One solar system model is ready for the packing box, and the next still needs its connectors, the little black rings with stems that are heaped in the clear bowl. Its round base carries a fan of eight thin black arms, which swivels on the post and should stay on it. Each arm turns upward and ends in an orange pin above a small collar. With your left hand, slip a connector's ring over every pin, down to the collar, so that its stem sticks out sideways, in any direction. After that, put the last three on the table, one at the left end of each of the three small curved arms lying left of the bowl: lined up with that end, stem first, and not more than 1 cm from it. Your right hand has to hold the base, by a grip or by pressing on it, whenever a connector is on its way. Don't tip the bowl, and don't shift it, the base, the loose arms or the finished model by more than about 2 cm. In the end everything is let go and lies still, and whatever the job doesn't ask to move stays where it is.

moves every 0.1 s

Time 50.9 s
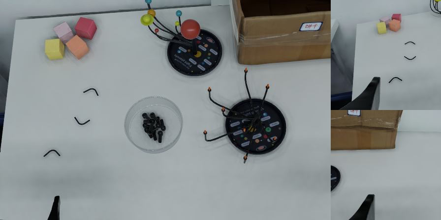C565 R575675288513536592599492490100 L422678293505537593598514489100

R496502506498497499490 L504501503496502500491
R491503512496493498490 L508501506491504500491
R481506521494487497477 L517501513484508500477
R474507527493483495481 L525499521481511499480
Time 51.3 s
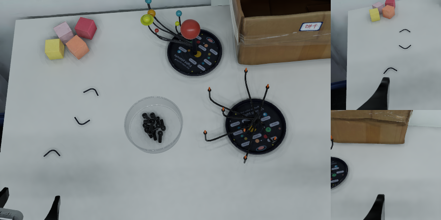C565 R571677292505543590600491499077 L425681294509551585597513481079

R464511534494478493465 L535502531477513500467
R457513539494474492473 L543506538474514500475
R464508541498476492460 L549512542474512501466
R467509533498476498469 L534509529484507502476
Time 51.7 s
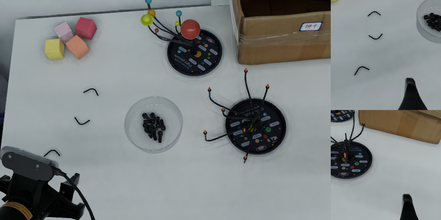C565 R561683303488552585596483524027 L438684304520575563593506464034

R461518535495471501483 L536512528484506502489
R455532539491461504480 L542518530483506503487
R458539545491455505483 L552523534480507504488
R466539542494455508500 L554527532480505505494
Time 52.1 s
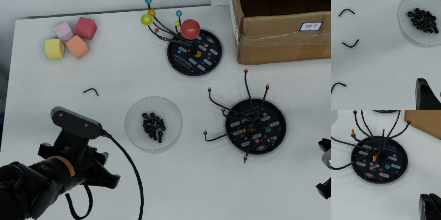C565 R551693316460560569582489557000 L450689313520586548590504456017

R472539534496456509500 L554529530481505506500
R480536524497464509500 L551528526483503505500
R485532516497470508500 L547527522485503505500
R490523508497480506500 L539523516488502504500
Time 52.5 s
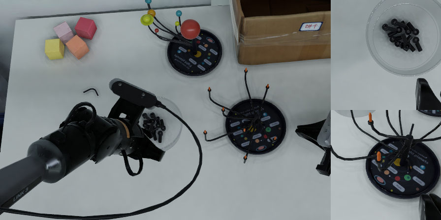C565 R543707328429557540548497588000 L469699323514595528587502450017

R494517504497486504500 L532520512490501504500
R497509500498492503500 L523514507493500503500
R498504498498496502500 L517511503495500502500
R499501497499498502500 L510506500496500501500
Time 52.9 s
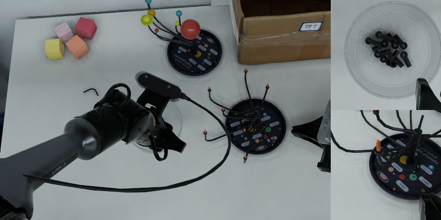C565 R542710329425557533540499592000 L475703326511597522586502449017

R499501498 L506503499
L503502498
L503502498
L503502498
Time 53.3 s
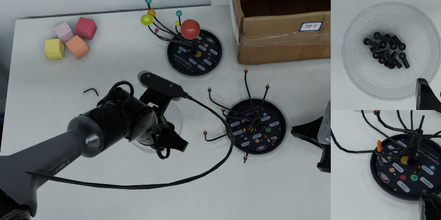C565 R542710329424556533539500592000 L476703326511597521586501450017

L503502498
L502501498
L502500498
hold
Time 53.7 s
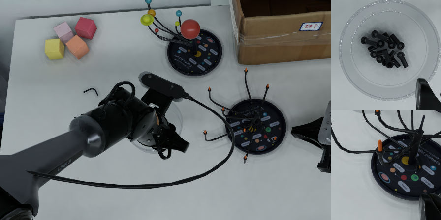C565 R542710328423555532539500592000 L476704326511597520586501450017

hold
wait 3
R497501502 L496500503499496500500
R494502503 L493499506498492500500
R488505505 L486500510493484502500
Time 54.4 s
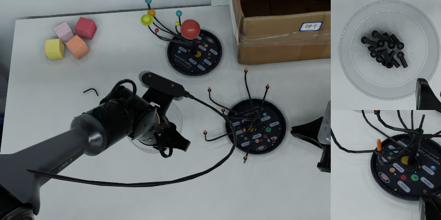C565 R541710329423555532539501592000 L476703327510598519588500453017

R484507507 L481502514489477503500
R483509509 L479504513487474504500
R486510509 L479506511487475504500
R491510507 L485507506490482503500
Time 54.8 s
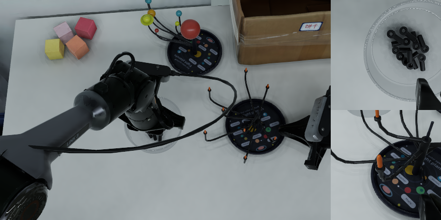C565 R536712331422554531538502592000 L471705331502600508597500477017

R495510505 L490507503493488502500
R498507504 L494504501496494501500
R500505503 L496502501498497501500
R501503503 L497500501
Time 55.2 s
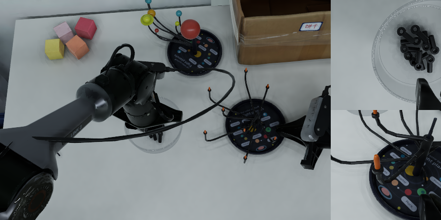C565 R535714331422554531539502592000 L470706332500600504599501483017

R501503502 L497500501
R500503502 L497500501
R500503502 L497500501
R500502501 L498500500
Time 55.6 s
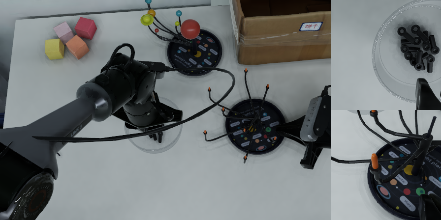C565 R535714332423555532539501592000 L470706332500600504599501483017

L498500500
hold
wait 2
R500502500
hold
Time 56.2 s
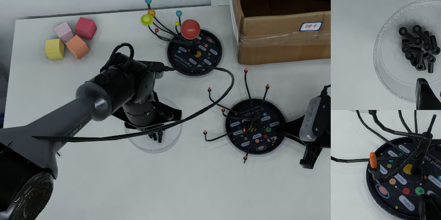C565 R535715332423556532539501592000 L470706332500600504599501484017

hold
hold
R500507500
R500508500
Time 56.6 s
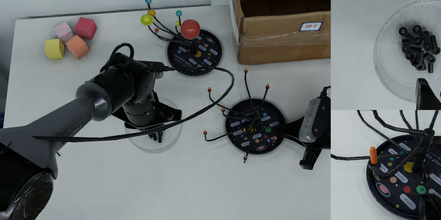C565 R535716332423556532539501592000 L470706332500600504599501484017

R500507500
R500504501
R500503501
R500504501
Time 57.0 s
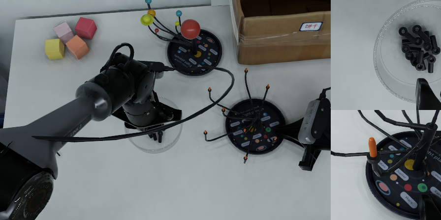C565 R535717332423555532539500592000 L470706332500600504599501484017

R500504500
R500505500
R501505499
R501506499
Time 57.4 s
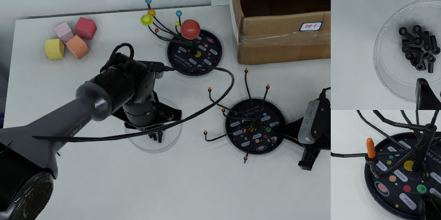C565 R535717332423555533539500592000 L470706332500600504599501484017

R501506499
R501506499
R501507499
R502507498
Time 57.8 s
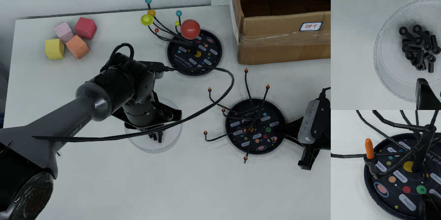C565 R535717332423554533539500592000 L470706332500600503599501484017

R502507498
R502507498
R502507498
R502507498
R502507498
R502508498
R502508498
R503507498
R503508497498501498500
R503508497498501498500
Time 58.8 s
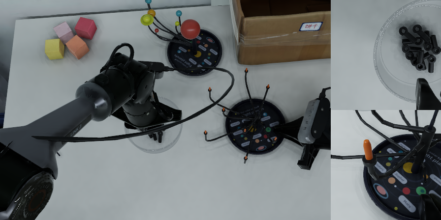C565 R535717333422553533539500592000 L470706332500600503599501484017

R503508497498501498500 L500504502506499499500
R503508497498501498500 L500508503512499498500
R503508497497501498500 L501510507517499497500
R503508497497501498500 L504508510519500497500
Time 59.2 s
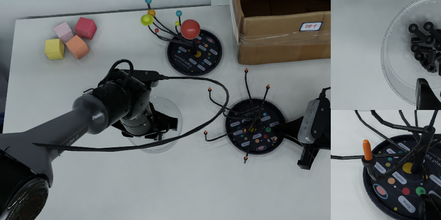C565 R535717333422553533539499592000 L468710331499599512599502487017

R503509497497501498500 L506507510516500497500
R503509497497501498500 L506508509513501497500
R503509497497501498500 L506507508509501497500
R503509497497501498500 L506505506506501498500
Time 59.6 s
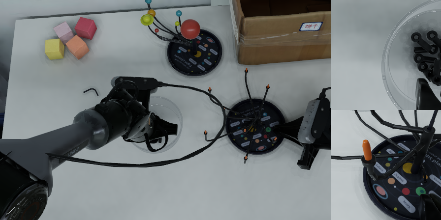C565 R535717333422553533539500592000 L467714332501597523599502488017

R503509497498500498500 L506502505503501498500
R503509497498500498500 L505501503
R503509497497501497500 L505501502
R503509496497501497500 L505501502
R503509496497501497500 L504501502
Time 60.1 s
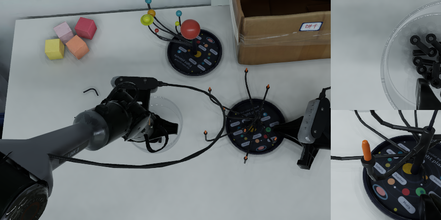C565 R535717333422553533539500592000 L468714333501597525599501488017

R503509496498500498500 L504501502
R502508497498500498500 L504501502
R502508497498500498500 L503502501
R503508497498501498500 L502501500
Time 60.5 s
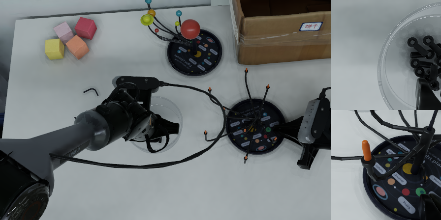C565 R535717333422552533539500592000 L469714333502597525599501488017

R503508497498501498500
R503508496498500498500
R503508496498500498500
R503508496497500498500
R502507496497500498500 L501501501
R502507496498500498500 L502503502501501501500
R502507497498500498500 L502504502
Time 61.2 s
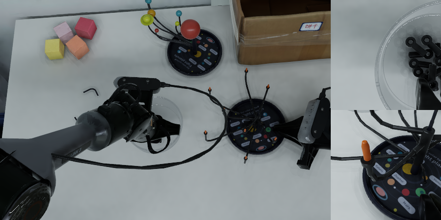C565 R535717333422552534539500592000 L469715333502597525599501486017

R503507497498500498500 L501505502
R503507496497500498500 L500502502
R502507496497500498500 L500501502
R502507497498500498500
